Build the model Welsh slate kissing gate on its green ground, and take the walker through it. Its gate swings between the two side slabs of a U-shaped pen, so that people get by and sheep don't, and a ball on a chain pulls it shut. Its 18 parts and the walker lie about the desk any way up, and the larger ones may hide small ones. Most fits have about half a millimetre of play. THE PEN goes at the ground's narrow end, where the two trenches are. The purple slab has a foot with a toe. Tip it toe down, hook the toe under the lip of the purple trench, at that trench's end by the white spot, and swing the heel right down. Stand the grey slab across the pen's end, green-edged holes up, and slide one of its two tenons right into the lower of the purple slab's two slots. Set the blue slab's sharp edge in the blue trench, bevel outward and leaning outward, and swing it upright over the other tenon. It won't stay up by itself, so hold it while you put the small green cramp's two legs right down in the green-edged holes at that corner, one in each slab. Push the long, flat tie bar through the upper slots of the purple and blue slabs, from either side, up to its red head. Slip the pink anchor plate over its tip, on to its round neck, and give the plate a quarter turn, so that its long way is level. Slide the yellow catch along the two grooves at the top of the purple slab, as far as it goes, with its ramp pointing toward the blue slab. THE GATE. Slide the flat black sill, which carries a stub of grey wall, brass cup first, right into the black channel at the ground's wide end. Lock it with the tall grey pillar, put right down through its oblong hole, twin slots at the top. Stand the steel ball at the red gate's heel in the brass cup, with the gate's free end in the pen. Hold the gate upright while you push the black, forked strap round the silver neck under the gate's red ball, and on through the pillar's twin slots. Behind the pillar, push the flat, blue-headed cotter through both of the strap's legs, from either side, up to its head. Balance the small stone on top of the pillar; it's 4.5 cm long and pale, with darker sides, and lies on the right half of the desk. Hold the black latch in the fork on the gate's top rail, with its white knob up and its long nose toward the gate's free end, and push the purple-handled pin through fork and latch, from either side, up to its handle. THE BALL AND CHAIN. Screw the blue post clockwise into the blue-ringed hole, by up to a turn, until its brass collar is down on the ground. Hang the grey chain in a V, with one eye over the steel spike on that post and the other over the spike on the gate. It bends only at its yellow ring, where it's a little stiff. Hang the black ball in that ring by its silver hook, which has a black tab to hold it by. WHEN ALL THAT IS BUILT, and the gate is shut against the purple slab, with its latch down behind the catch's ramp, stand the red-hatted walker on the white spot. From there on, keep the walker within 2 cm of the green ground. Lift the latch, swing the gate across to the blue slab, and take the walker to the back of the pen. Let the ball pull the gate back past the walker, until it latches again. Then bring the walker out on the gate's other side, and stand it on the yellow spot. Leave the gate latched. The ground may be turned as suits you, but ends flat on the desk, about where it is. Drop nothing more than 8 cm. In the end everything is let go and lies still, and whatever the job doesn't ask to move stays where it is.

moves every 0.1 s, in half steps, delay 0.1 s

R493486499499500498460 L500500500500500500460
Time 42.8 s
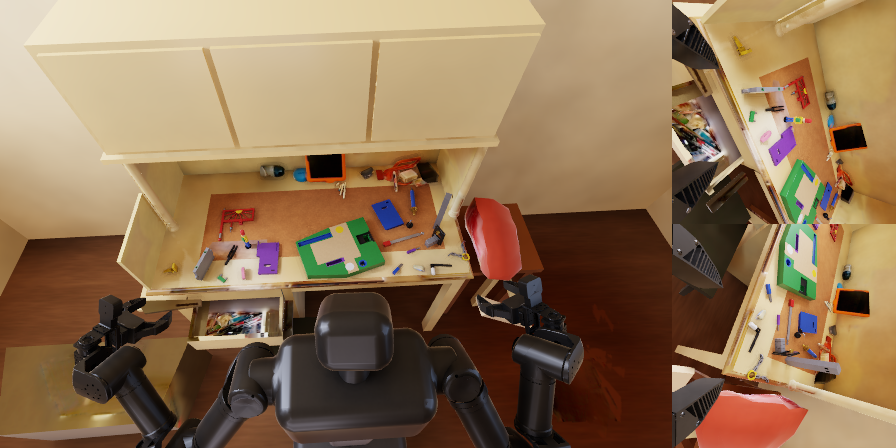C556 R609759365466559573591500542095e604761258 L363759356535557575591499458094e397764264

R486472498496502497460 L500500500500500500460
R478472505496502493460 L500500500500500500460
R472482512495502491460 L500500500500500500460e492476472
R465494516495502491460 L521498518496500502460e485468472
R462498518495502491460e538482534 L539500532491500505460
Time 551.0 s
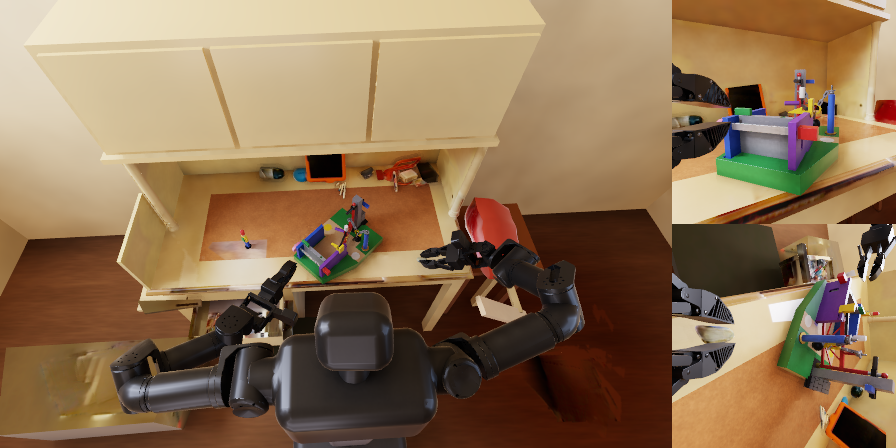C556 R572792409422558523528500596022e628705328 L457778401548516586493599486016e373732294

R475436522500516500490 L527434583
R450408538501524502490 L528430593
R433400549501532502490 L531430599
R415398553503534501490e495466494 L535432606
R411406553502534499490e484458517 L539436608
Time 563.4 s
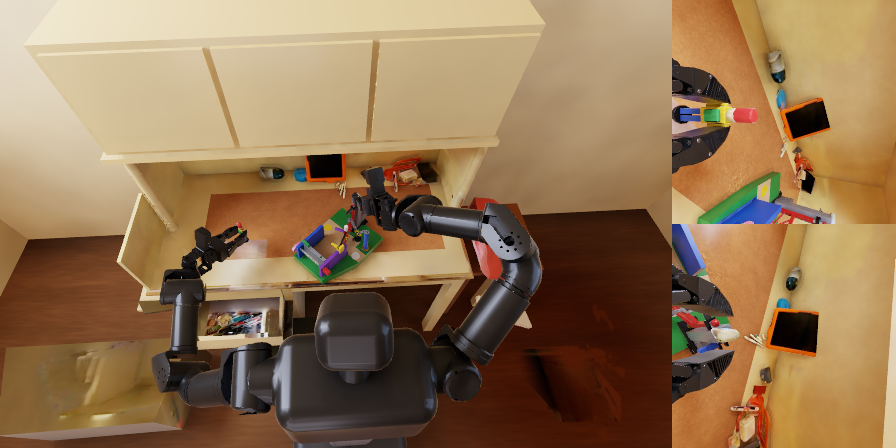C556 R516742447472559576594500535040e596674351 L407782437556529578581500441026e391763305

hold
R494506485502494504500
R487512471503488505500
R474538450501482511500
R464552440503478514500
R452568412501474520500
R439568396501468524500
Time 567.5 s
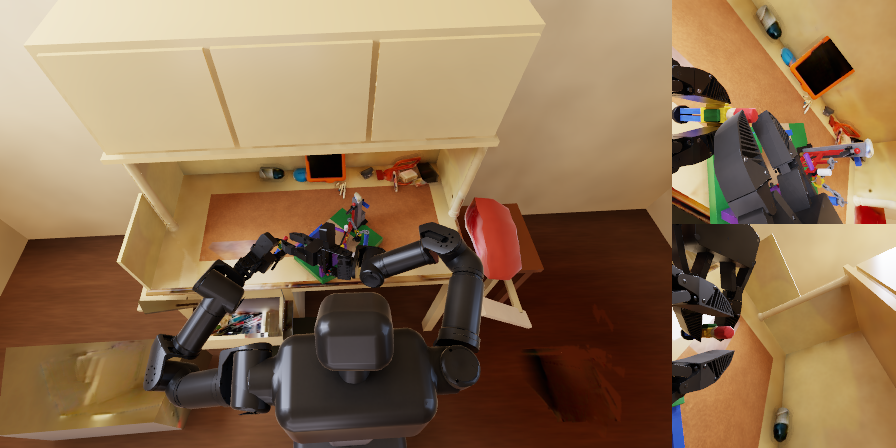C556 R450762415417520551555533576040e575714370 L447773415541557571572528436026e385756303

hold
hold
R499500498500500500461
R497500499500500500461
R500500500500500500470
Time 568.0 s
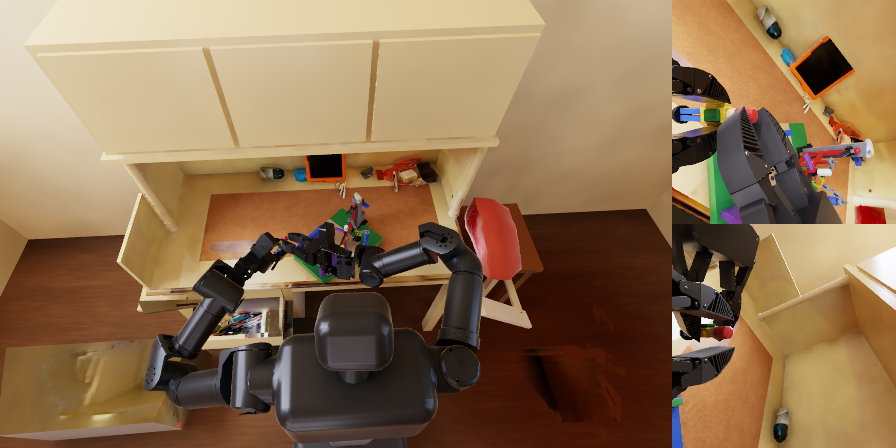C556 R450762415417520551555533577023e575714370 L447773415541557571572528436026e385756303

R500500500500500500487
R500500500500500500487
R500500500500500500487
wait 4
L500500500500500500514
L500500500500500500514
L500500500500500500513
L500500500500500500506
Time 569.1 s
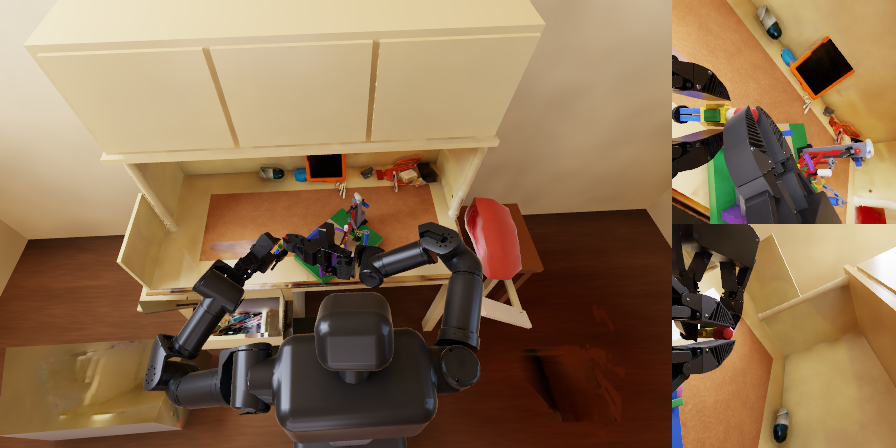C556 R450762415417520551555533577015e575714370 L447773415541557571572528436035e385756303

hold
hold
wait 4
L491486482
L480472465
L472464456
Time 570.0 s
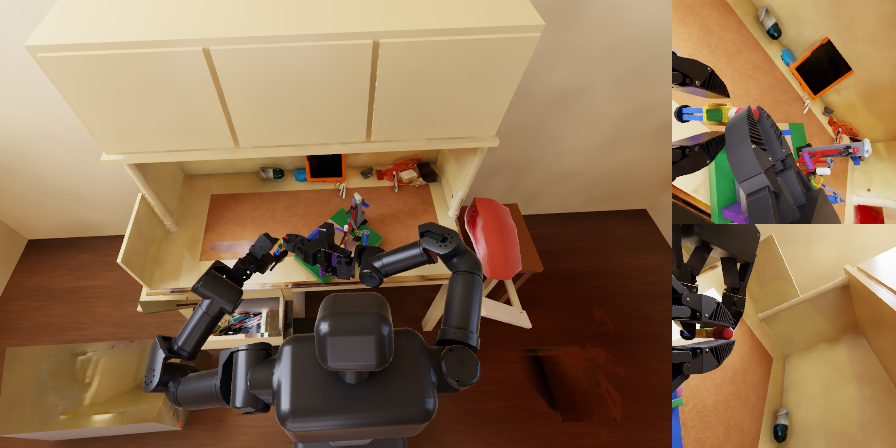C556 R450762415417520551555533577015e575714370 L446771413541557571572528436038e385756301

L471466454
L471466452
L471464452
L471464454
L471464454
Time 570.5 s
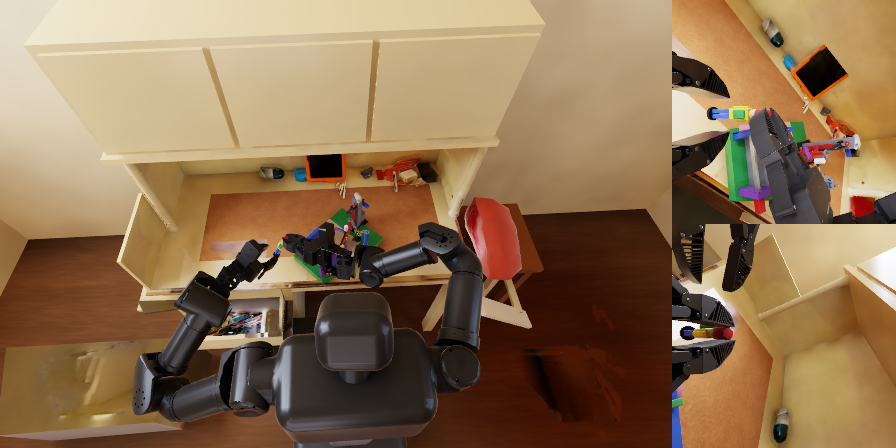C556 R450762415417520551555533577015e575714370 L440763402541557571572528436038e382754292

L471464454
L471464454
L471464454
L471464454e497484456
L473466458e496480457
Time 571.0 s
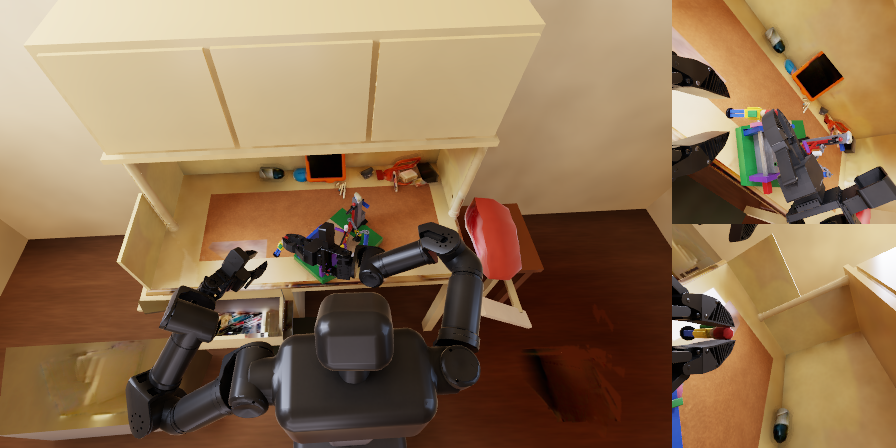C556 R450762415417520551555533577015e575714370 L433753390541557571572527436038e382753283

L475468461
L485482476
L494494492
hold
hold
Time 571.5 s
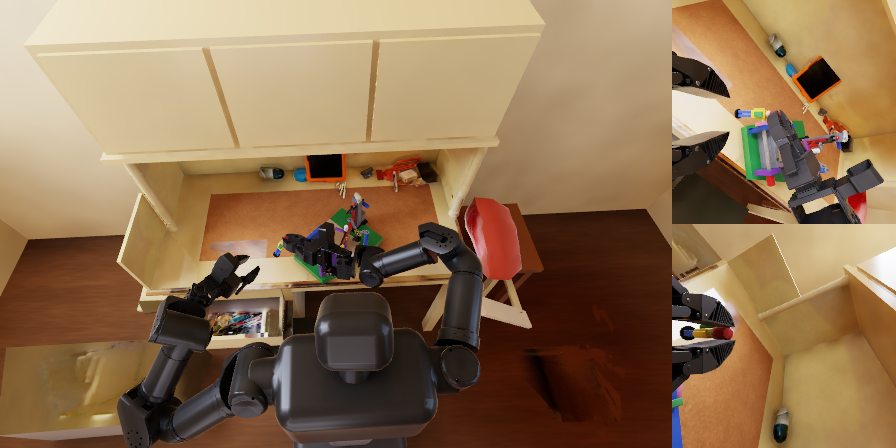C556 R450762415417520551555533577015e576713370 L429748384541557571572528437038e382751277

hold
R513482486499500498490
R528462472500500496490
R547448453503502492490
R561450439503504489490
R577458428502506486490
R590462426501510481490
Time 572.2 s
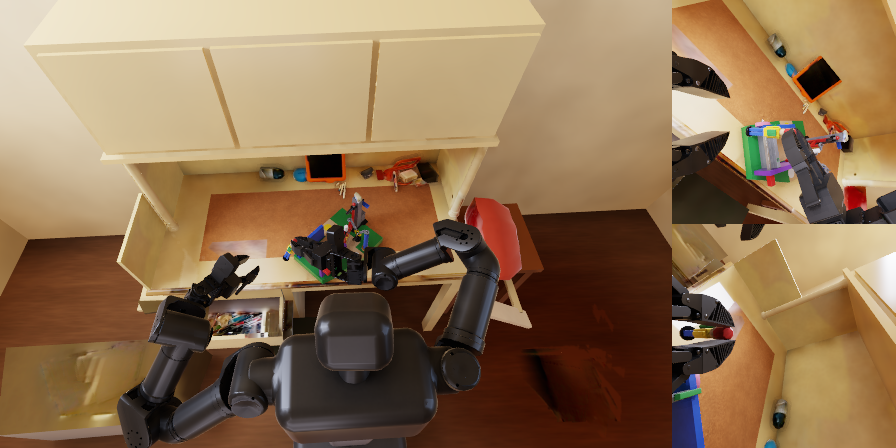C556 R461754405420525554560529575015e586704366 L429748384541557571572528437038e382751277

R604470435504512478490
R611478444504512478490e595466435
R621494468501516477490e599482426
R623500485501518477490
R619514517502518478490
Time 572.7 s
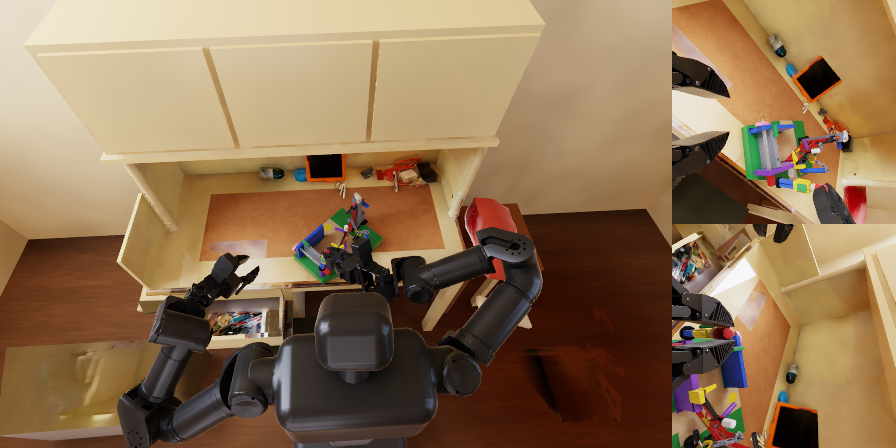C556 R486749393432538563572515568015e606694354 L429748384541557571572528437038e382751277

R612528538501518481490
R594546564501518484490
R578556581500518487490
R551564584499514489490
R530570579498510492490
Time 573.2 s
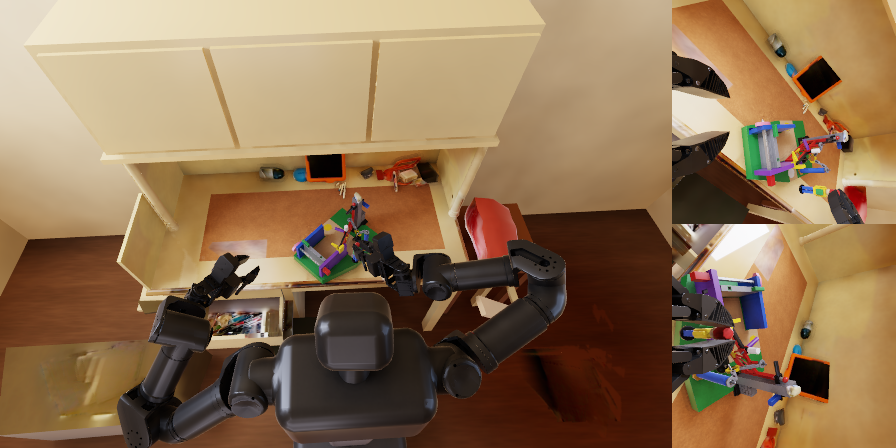C556 R513759406451547573584501555015e618696342 L429748384541557571572528437038e382751277

R505560556498506496490e473528539
R493552538e474530536
R483540523
R482536518
R489520510
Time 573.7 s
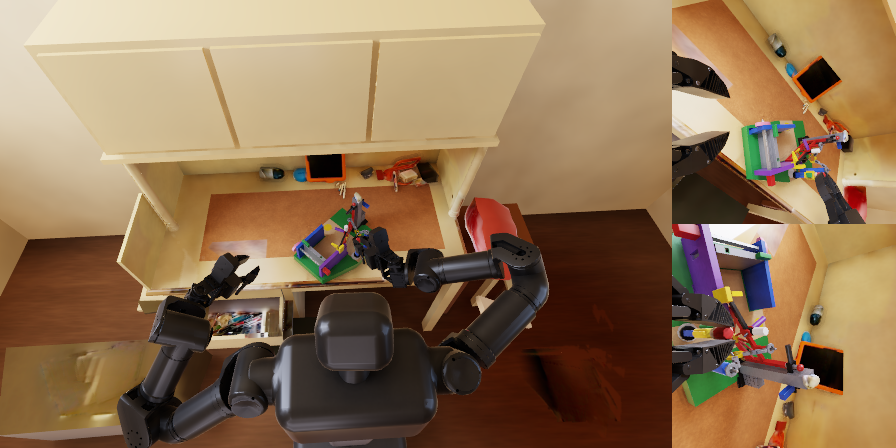C556 R513772418455549575586500552015e612700350 L429748384541557571572528437038e382751277

R497506504
hold
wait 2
R501504502
R501508502503500501490
R502512499
